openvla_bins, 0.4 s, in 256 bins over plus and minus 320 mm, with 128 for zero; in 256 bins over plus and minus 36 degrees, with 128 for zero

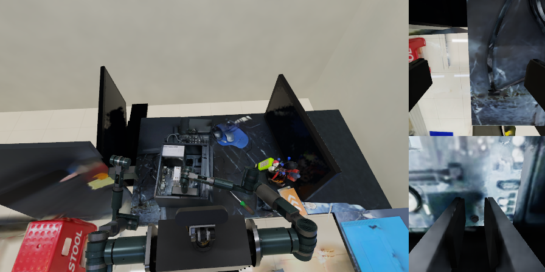R -119 403 1371, -4 57 82, 100 7 -1, 16. L -455 272 1336, 0 53 85, 100 -6 3, 80. Camera 1393, 0 -56 -83

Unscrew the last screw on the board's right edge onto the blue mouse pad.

129 128 128 128 145 154 46 128 128 128 128 128 128 255
